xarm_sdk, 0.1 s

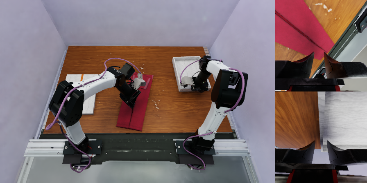R 366 -403 31, -2 0 -100, 100 6 -2, 44. L 226 46 83, -14 -48 -87, -75 -52 41, 36. Camera -118 20 844, 49 -1 -87, 0 -100 2
right.set_servo_cartesian([366.3, -403.1, 30.5, -179.1, -0.2, 93.6])
right.set_gripper_position(437)
left.set_servo_cartesian([226.0, 46.3, 83.4, 154.7, -16.8, -47.2])
left.set_gripper_position(361)

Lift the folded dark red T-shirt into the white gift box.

right.set_servo_cartesian([366.4, -403.1, 30.7, -179.2, -0.2, 93.8])
right.set_gripper_position(435)
left.set_servo_cartesian([197.1, 52.6, 91.0, 163.3, -15.5, -62.1])
left.set_gripper_position(360)
